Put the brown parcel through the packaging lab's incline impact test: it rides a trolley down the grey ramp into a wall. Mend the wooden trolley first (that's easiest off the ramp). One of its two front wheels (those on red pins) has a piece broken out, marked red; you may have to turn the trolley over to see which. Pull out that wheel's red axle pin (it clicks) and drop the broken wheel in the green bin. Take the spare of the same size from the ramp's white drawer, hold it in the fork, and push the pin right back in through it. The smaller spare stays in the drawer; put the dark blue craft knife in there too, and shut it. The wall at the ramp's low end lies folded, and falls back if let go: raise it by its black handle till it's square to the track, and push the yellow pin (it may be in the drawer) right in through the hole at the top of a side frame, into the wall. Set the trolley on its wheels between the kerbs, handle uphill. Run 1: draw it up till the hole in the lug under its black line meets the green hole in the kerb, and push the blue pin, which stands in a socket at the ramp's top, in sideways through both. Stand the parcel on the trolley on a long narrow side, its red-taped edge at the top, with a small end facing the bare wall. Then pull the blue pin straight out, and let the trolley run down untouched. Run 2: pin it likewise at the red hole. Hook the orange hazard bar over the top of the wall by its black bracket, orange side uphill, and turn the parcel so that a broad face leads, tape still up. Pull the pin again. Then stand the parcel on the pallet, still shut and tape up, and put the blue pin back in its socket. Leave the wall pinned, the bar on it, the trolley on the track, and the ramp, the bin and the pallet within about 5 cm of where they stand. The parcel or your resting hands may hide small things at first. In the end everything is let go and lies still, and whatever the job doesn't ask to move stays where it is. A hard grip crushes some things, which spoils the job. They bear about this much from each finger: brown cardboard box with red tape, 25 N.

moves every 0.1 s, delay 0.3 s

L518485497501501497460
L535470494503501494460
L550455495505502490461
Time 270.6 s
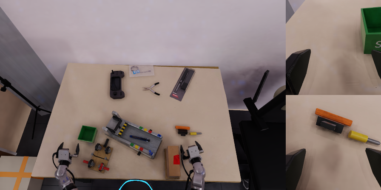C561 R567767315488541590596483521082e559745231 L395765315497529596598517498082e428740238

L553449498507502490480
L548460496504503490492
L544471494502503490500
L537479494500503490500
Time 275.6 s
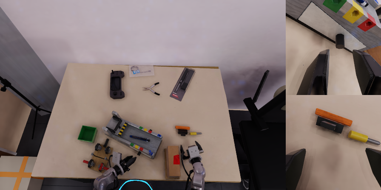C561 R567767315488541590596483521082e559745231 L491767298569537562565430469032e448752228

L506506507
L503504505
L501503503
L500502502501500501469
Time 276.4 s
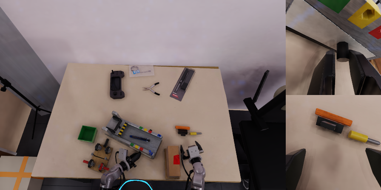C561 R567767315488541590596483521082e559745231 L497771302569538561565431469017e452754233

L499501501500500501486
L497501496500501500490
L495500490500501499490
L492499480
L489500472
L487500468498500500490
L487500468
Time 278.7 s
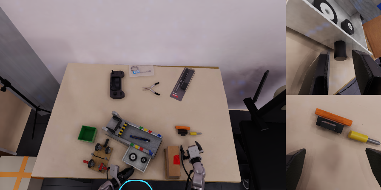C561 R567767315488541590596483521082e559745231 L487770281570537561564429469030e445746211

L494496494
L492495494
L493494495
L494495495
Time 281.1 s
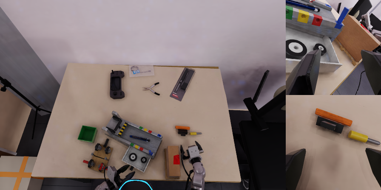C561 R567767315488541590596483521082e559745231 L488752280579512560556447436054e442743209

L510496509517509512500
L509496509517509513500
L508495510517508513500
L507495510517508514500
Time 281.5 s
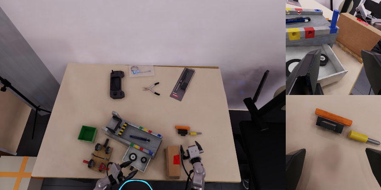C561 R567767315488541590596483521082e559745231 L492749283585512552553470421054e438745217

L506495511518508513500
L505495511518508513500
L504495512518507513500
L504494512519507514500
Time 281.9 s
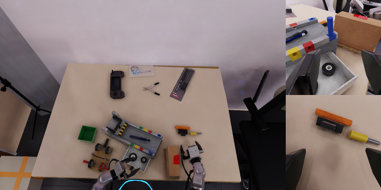C561 R567767315488541590596483521082e559745231 L495747287588514545546495411054e436746224

L504494511519507514500
L504494511519507514500
L504495509518507513500
L504495508518508513500
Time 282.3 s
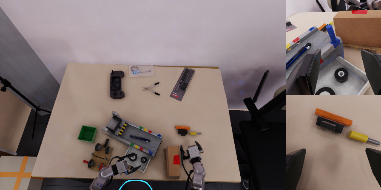C561 R567767315488541590596483521082e559745231 L497744290590517539536521409054e433745232

L504497506518509514500
L505497505518509514500
L506498503517509514500
L506499501517509514500
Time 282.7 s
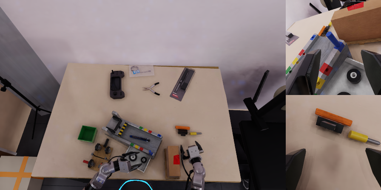C561 R567767315488541590596483521082e559745231 L500742292591523534521544413054e432744240

L506500499517510514500
L507500497517511514500
L508500496517511514500
L509501494517511515500
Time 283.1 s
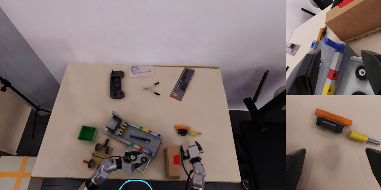C561 R567767315488541590596483521082e559745231 L502742291591531528503562422054e431741246

L509501494516511515500
L508501494516511515500
L507502495516511515500
L506503496516511515500
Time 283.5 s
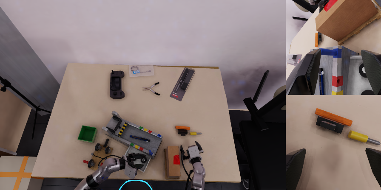C561 R567767315488541590596483521082e559745231 L505742288589541521481574436054e430739251

L504503498516511515500
L502504499516510515500
L499505502516510515500
L498505503516510515500
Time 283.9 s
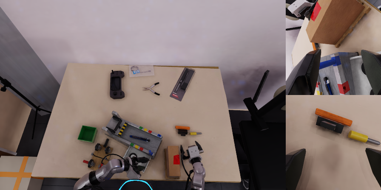C561 R567767315488541590596483521082e559745231 L508743284584552515459579454054e431736257

L495505505516510516500
L493505507516509516500
L490506510516509516500
L489507511516509516500
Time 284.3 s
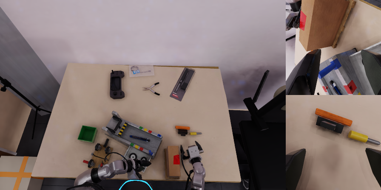C561 R567767315488541590596483521082e559745231 L508746282576564513440576475054e432733262

L487507513516509517500
L485507515516509517500
L483507516516508517500
L482508517516508516500
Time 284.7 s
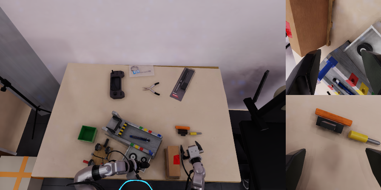C561 R567767315488541590596483521082e559745231 L505749282565575515425566496054e433729265

L483507517516508516500
L482507518516509516500
L483506518516509517500
L482506518516509517500
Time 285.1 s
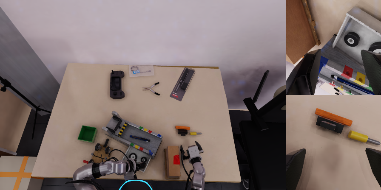C561 R567767315488541590596483521082e559745231 L500753285552583521414549516054e432725267

L484505517515508516500
L485504516514506513500
L488502516513505511500
L492498514509502506500
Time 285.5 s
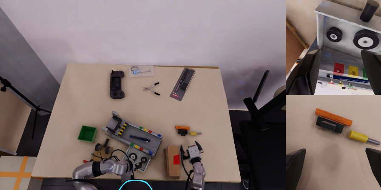C561 R567767315488541590596483521082e559745231 L494757288538588529410528534054e432722269

L495497513508502505500
L494497513508502505500
L493498514509503506500e500491504
L493498513509503506500e500490504
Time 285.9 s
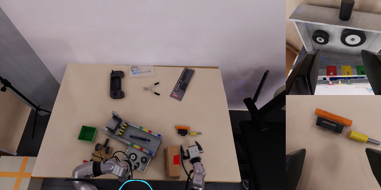C561 R567767315488541590596483521082e559745231 L490760290530589535410514542054e432721269

L494498513509503506500
L498497510507502503500
L499495510506500501500
L501494510504499500500
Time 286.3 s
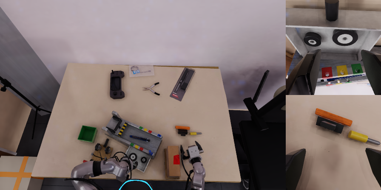C561 R567767315488541590596483521082e559745231 L488761291525589539412504547054e432720269

L501494509504499500500
L501494509504498499500
L501494509504499499500
L501494508503499499500
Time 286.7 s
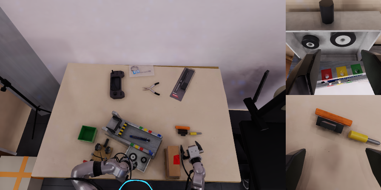C561 R567767315488541590596483521082e559745231 L487762291524588541413501549054e432720270

L500496506
L500498503
hold
hold
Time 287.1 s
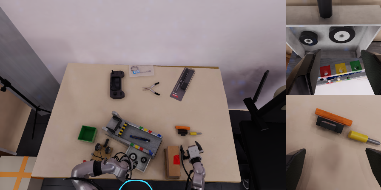C561 R567767315488541590596483521082e559745231 L487761293524587543412500548054e432719270

hold
L501513506501499499500
L502527511502498498500
L502531511
L501526508
L501517504
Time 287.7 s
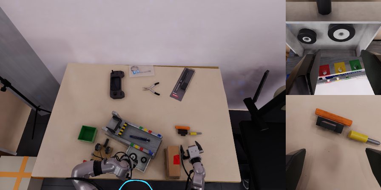C561 R567767315488541590596483521082e559745231 L488762295525586544412501547054e432720270

L500513501
L500508500
L500505499
L501503498499501500460
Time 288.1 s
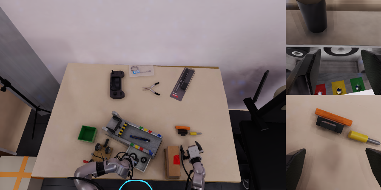C561 R567767315488541590596483521082e559745231 L488770298524586546411501546054e434725269

L501503497499501500460
L501503497499501500460
L501503497499501500460
L501502497499500500460
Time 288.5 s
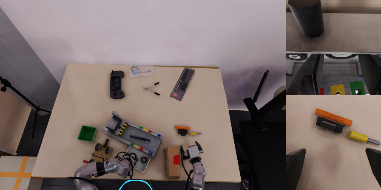C561 R567767315488541590596483521082e559745231 L488771298524585546411500546045e434725268

L501485497
L500468497
L495457498497498496490
L490457500495495493490
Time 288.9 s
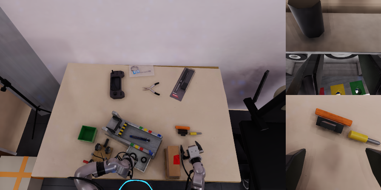C561 R567767315488541590596483521082e559745231 L488771298524585546411500546045e433725269

L482462502492490489490
L479463503491488486490
L476465504490486484490
L477464506490486483490
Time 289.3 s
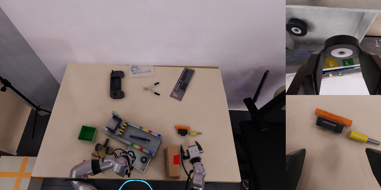C561 R567767315488541590596483521082e559745231 L485758299525586545409504542045e430717268

L478466507491486482490
L477468508491486482490
L478471510492486482490
L478474511492485482490
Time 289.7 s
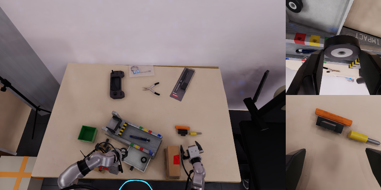C561 R567767315488541590596483521082e559745231 L475747301531586540406522525045e423708262

L478477513494485482490
L477479514495484482490
L478483515496484482490
L478484516496483481490
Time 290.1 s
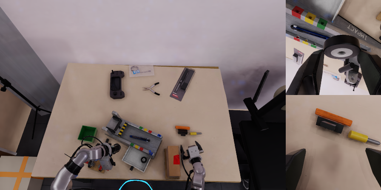C561 R567767315488541590596483521082e559745231 L467739305540584537409541505045e420703256

L478486518497483481490
L478486519497483481490
L478487518497483482490
L478488518497483482490
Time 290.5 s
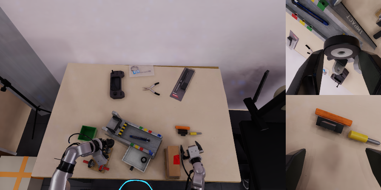C561 R567767315488541590596483521082e559745231 L459734310548578540419557485045e419701254

L477489517497483482490
L477490516497483481490
L476491513497483482490
L476491512498482482490
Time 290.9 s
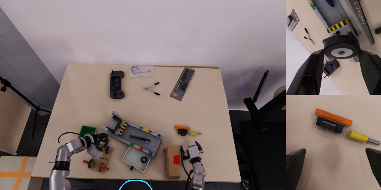C561 R567767315488541590596483521082e559745231 L452731316554571546436570468045e419702254

L475492510499482482490
L474492508499483481490e498509497
L473492506500483481490e498509495
L473490505501483481490
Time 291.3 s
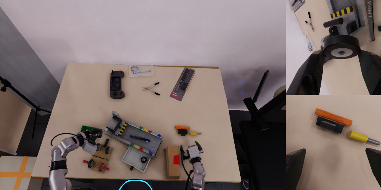C561 R567767315488541590596483521082e559745231 L444730321557563553458578453045e420704255

L472489502502483481490
L471491500502482481490
L470492497503482481490
L470493496503483482490
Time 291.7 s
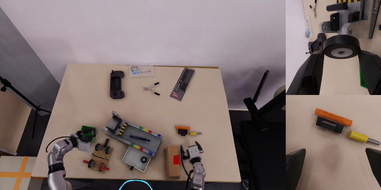C561 R567767315488541590596483521082e559745231 L436732322557554562485581443045e419708253

L469493494504483481490
L468494493504483482490
L468496491504483482490
L468494492504483482490
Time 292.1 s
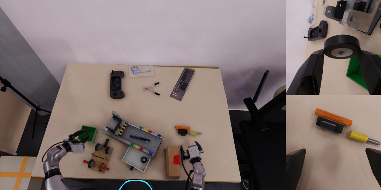C561 R567767315488541590596483521082e559745231 L426734320554545571513579440045e417709249

L468495491504482482490
L467496491503482482490
L467498491503482483490
L466498491503483483490
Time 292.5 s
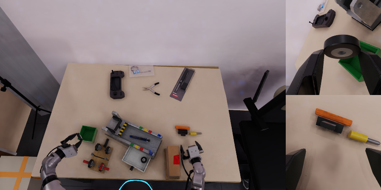C561 R567767315488541590596483521082e559745231 L416737317547535581541573445045e417712246

L467501488501484484490
L469502486500484484490
L475506482497486485490
L481509480496489485490
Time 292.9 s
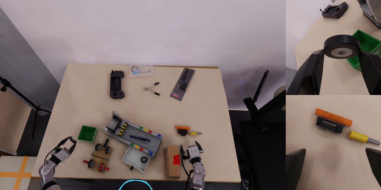C561 R567767315488541590596483521082e559745231 L407739313538527589565561454045e416715242

L490513477493492486490
L494516475492494486490
L502519473489498488490
L505518474489500489490
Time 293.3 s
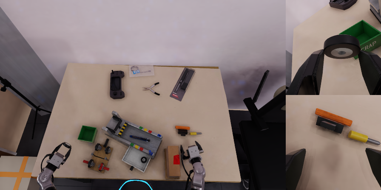C561 R567767315488541590596483521082e559745231 L399745306529527592581545461045e416717238

L505515479491501492490
L506515479491501493490
L507516478490502493490
L509519475489502493490
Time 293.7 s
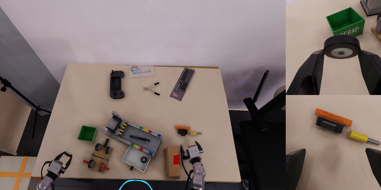C561 R567767315488541590596483521082e559745231 L401753296532536588587526458045e416716233

L504511485493501496490
L503511485493501497490
L502511486493501497490
L502511485493501497490
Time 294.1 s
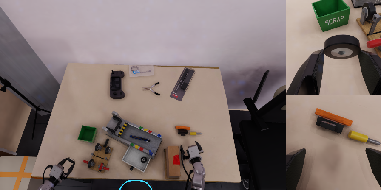C561 R567767315488541590596483521082e559745231 L404759289538542582587514453045e416715230

L501510486494500498490
L500508488495500499490
L500507489495500499490
L500507490496500499490
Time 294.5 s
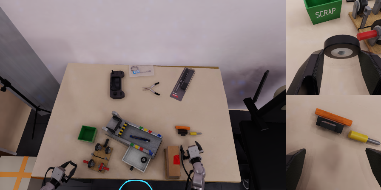C561 R567767315488541590596483521082e559745231 L406762286542545579586507450045e416716230

L500507490495500499490
L499507490495500499490
L498506491495500500490
L497504493497500501490
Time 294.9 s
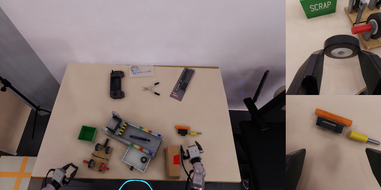C561 R567767315488541590596483521082e559745231 L408764284544546577586503449045e416716229

L496503494
L496502494
L496502494
L496501495
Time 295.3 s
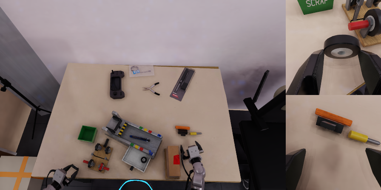C561 R567767315488541590596483521082e559745231 L408766282545548576586501449045e416716229

L497500497
L498500498
hold
hold
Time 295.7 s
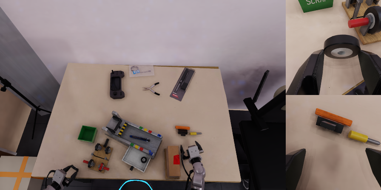C561 R567767315488541590596483521082e559745231 L408766281544549575586501449045e416716228

hold
hold
hold
R499493503501496493460 L497507497499500500490
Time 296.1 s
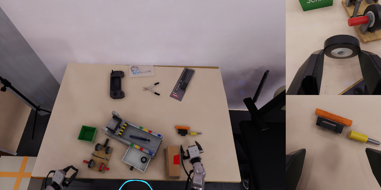C561 R567767315488541590596483521082e560745231 L408766281544549575586501449045e416716228

R497486505502493486460 L494514493498501501490
R496480508504490480460 L495516493
R494479509504489479480 L497516493497501501490
R495479508504489479492 L500510495
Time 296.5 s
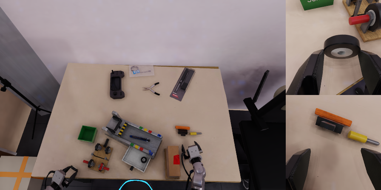C561 R568766315488541590595479523059e560744231 L407767281544549575586501449045e416717228

R495479508504490479500 L501507497
R495479508504490479500 L501503498498501500514
R495479508504490479500 L501503499498501499507
R496479508504489479500 L502503499498501499505
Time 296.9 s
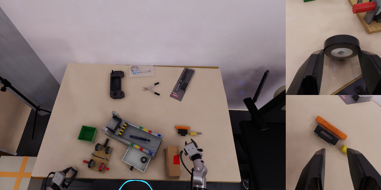C561 R567760318486542590584457533029e564740233 L406771280543550575586502449045e417723229

R496479508504489479500 L502502499
R497479508504490479500 L502502498
R498480508504491479500
R497479508504490479500 L497499496
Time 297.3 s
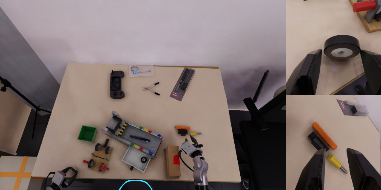C561 R566752321485542590566437541029e568736235 L406771280544551574586501449052e418723230

R497479508504490478500 L494499490
R498479508504490478500 L492492487
R500480508504491479500 L490484487
R500480508504491479500 L495473491506497503473
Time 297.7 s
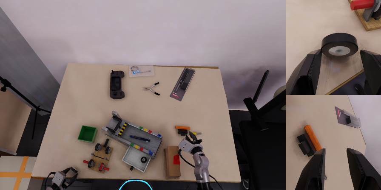C561 R565745324484542589543422545029e571731238 L406772278545552573585500448052e417723229

R499480508504491480500 L502466496510496505473
R494482507504490481500 L514464504516494507483
R489484506505490482500 L524465513521492507500
R483487505505489484500 L534474513520491503500
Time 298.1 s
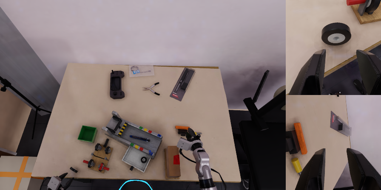C561 R563738327483543589516412546029e573725241 L403767272542554573586501449035e417718226

R479489503506489486500 L542481510516492498500e501482496
R481491502505491490500 L537490504511494495500e502491493
R479493501505492493500 L538495502507496493500
R476492502506492494500 L539498503506496492500
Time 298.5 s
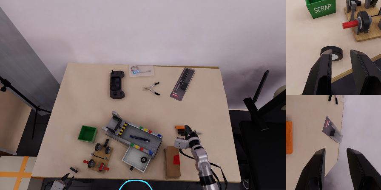C561 R558733329479543588492410542029e573722244 L410758273530543585590516460025e416705223

R472492501506490494500 L545502498504496490500
R480494501505493496500 L534502496502497492500
R477495500505493497500 L534504496502497492500
R471496500506492497500 L537503497502496492500
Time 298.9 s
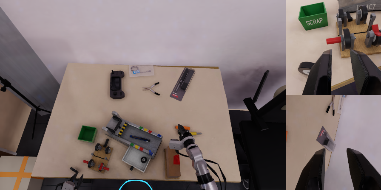C561 R549731329472541587479409536029e573722246 L422756274527534590593514467025e416704221

R464496500507489497500 L545504497503496490500
R475496501505493498500 L535502498502498493500
R473497499505492497500 L520500499501499496500
R468496497506490497500 L509500498
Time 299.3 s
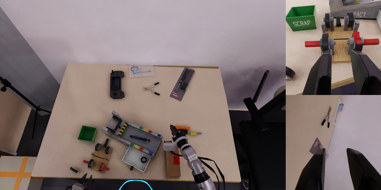C561 R539731329463539585471409529029e571723249 L433757273525529593596506472025e417706217

R463497497506488496500 L505499498
R462497495507487495500 L504499498
R461497493507486495500 L504499498
R467497493506488495500 L504499498
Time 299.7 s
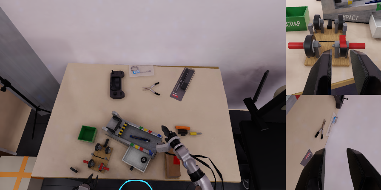C561 R527731328455536581465409521029e569725252 L439758273525527593596503474025e418709214

R467496491506487494500 L503499498
R465496488507486493500
R472497490506488495500
R472496488506487494500
